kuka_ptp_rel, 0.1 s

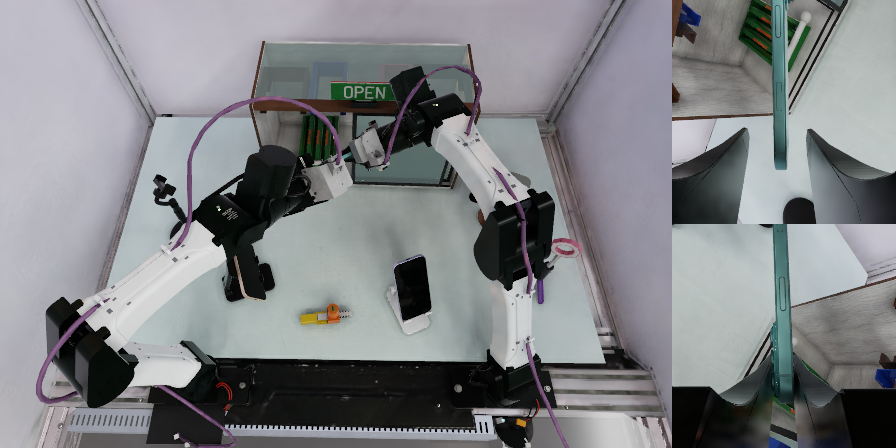R joints 23 121 119 -58 -61 -102, 406 15 251, -13 90 -42, 65 39 65, 12. L joints -40 75 69 -25 -11 43, 336 101 270, 78 -39 -49, -62 -41 -66, 40. Camera -169 6 955, 51 2 -86, 2 -100 -2

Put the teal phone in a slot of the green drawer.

R: GRIP(0.0)
L: PTP_REL {A1 0.07, A2 -0.03, A3 -0.01, A4 -0.03, A5 0.08, A6 0.05}
L: GRIP(40.3)
